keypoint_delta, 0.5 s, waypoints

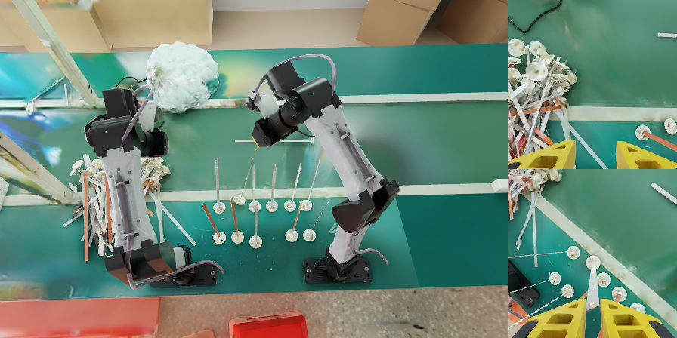R 13 671 467, -47 87 15, 71 27 64, 9. L -266 678 450, 1 88 48, 100 -3 2, 26. Camera 980, -1 87 49, 100 1 0

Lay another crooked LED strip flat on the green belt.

R539514523500495514494498487 L500500500505500500496501500
